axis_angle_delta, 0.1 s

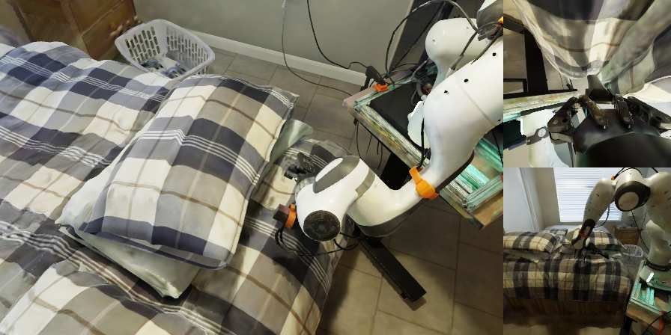R 448 -51 176, -48 -64 -60, 60 -74 31, 48. Camera 908 390 1028, -32 -51 -80, -85 53 0

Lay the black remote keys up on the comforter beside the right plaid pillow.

position: 1.0 -2.1 -4.0; rotation: 0.49 0.59 -0.64 0.7; gripper: 0.8
